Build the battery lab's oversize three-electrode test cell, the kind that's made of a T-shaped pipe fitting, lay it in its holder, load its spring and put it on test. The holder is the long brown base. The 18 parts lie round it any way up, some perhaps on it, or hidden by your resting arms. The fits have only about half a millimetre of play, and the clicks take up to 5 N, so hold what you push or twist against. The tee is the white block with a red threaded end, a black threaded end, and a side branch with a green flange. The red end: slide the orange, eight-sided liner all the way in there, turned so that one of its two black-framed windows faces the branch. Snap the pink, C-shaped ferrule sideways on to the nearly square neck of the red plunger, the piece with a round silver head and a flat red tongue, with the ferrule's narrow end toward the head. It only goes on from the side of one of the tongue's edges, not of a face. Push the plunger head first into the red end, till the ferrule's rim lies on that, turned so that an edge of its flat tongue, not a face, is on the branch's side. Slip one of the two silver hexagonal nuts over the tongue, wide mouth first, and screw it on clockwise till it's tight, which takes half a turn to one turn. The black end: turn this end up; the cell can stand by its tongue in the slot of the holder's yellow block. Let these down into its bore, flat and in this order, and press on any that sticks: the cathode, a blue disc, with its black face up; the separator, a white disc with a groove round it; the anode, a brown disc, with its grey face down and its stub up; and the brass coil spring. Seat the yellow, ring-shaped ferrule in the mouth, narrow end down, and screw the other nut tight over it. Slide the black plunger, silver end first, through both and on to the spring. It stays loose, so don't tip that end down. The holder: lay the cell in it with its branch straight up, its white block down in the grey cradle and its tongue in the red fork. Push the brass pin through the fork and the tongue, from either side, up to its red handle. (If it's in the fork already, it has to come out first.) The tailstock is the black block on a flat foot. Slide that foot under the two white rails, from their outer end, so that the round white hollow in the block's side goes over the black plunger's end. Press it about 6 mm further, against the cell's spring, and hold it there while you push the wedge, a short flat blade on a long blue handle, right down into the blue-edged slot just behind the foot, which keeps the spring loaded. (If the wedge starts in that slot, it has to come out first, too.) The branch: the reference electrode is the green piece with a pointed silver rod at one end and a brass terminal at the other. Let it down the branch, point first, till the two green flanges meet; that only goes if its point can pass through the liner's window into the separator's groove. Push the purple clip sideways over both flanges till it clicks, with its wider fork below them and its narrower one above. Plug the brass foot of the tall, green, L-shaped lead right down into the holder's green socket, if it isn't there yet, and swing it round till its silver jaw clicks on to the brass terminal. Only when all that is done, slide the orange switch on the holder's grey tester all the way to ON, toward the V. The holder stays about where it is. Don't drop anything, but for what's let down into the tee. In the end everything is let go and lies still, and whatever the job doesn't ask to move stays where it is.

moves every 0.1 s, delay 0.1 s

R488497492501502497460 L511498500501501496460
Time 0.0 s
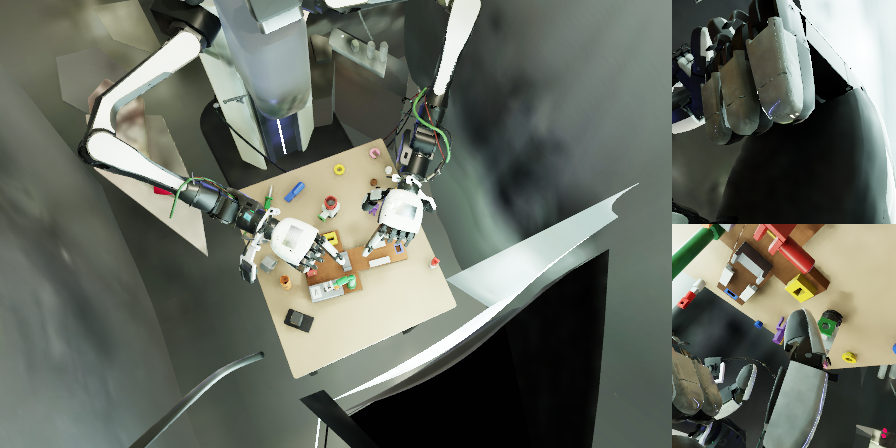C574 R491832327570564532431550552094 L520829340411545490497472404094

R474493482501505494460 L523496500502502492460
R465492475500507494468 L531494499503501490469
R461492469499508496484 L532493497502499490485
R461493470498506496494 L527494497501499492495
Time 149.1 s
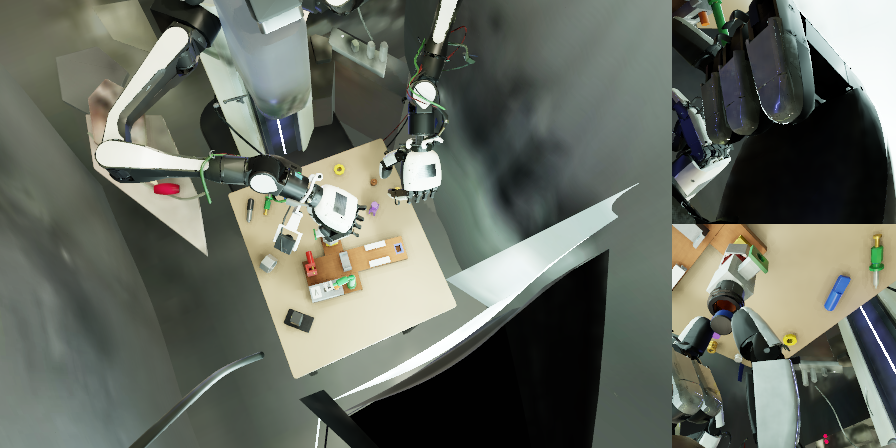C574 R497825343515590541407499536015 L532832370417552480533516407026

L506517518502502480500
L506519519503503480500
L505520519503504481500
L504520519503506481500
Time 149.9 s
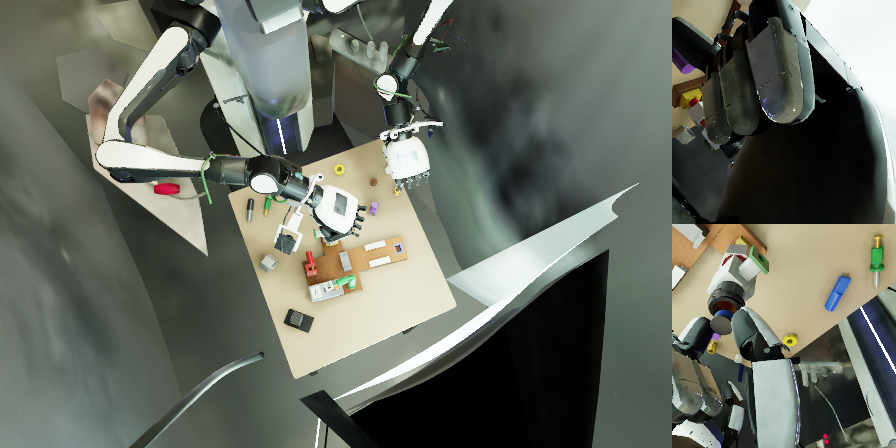C574 R497825343515590541407499536015 L540846384454588490528504404026

L500515513502505492500
L503514511500506490500
L503515513502505490500
L500513511502504493500
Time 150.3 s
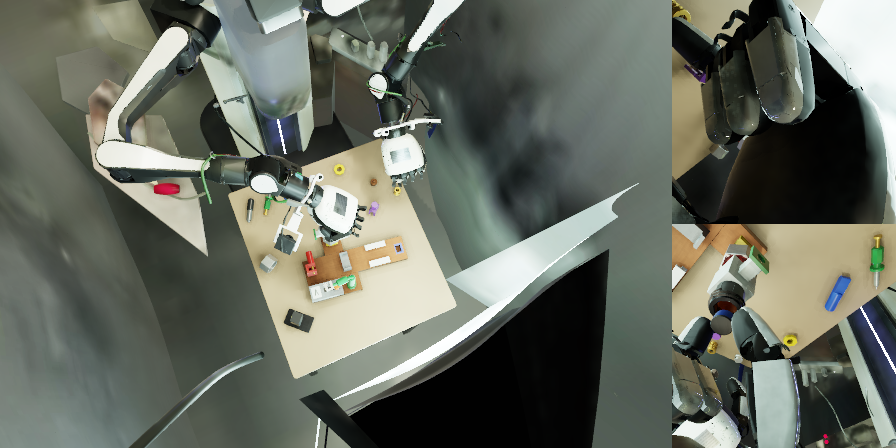C574 R497825343515590541407499536015 L541852388466594494523502403026

L497511506501504496500
L496510504500504497500
L496509503500503497500
L497508503500503496500
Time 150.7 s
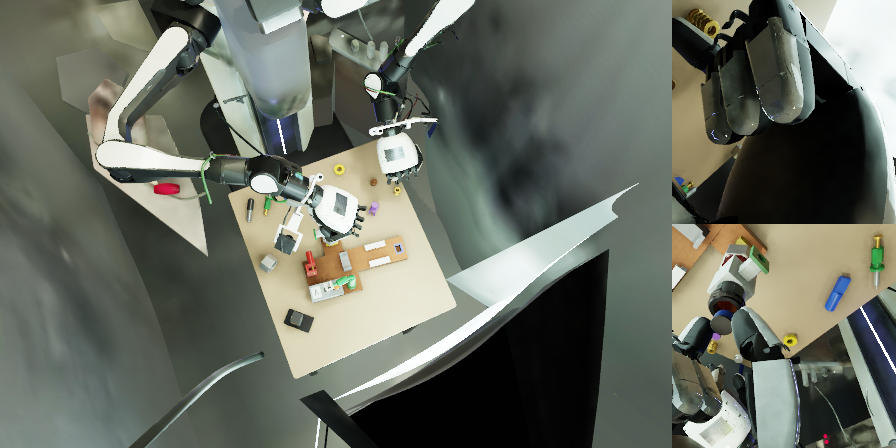C574 R497825343515590541407499536015 L541855391471596497518502402026

L497508502500503497500
L497508502500503497500
L498506501500502497500
L498504500
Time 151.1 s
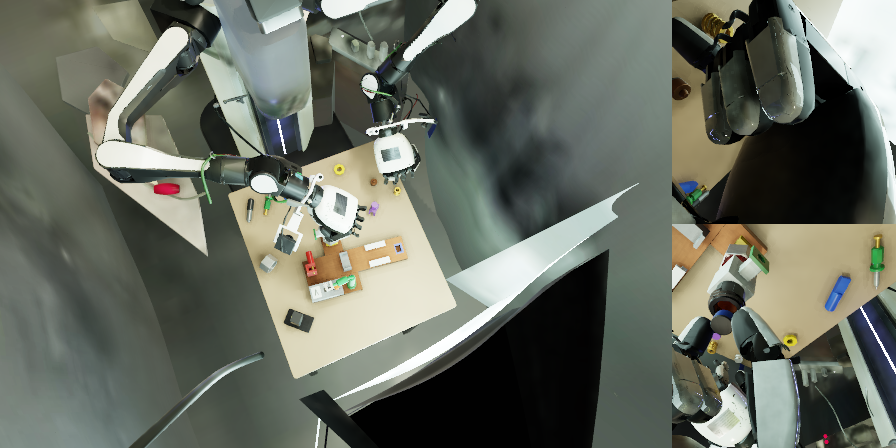C574 R497825343515590541407499536015 L540858392475597498516502401026

L498501499
hold
hold
hold
hold
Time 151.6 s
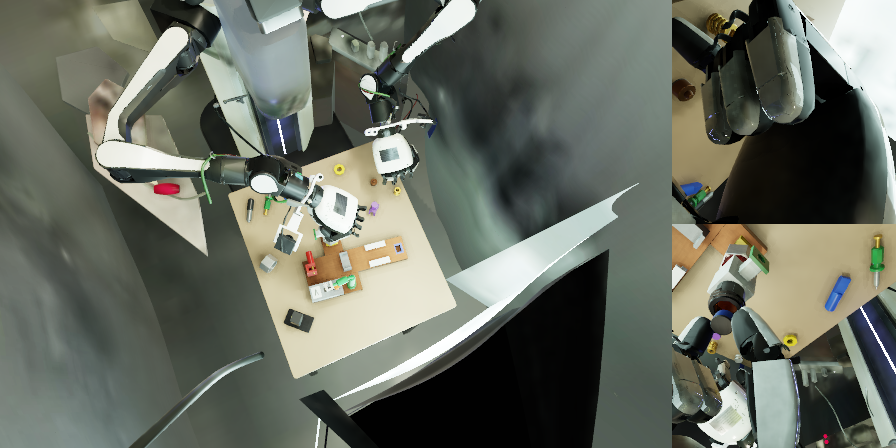C574 R497825343515590541407499536015 L540859392476597498516502401026

hold
hold
R500501500499500501500
R500503500
R500504501499500502500
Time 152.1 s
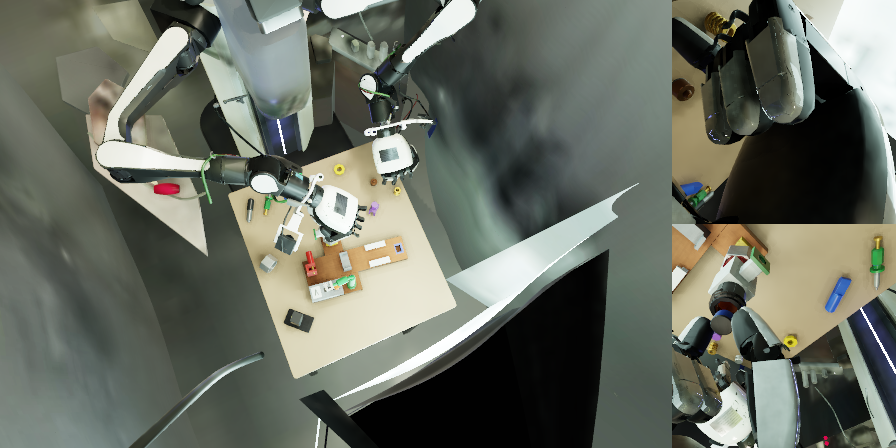C574 R497825342515590540407500536015 L540859392476597498515502401026

R500505501499500503500
R500505501
R500506500
R499505499
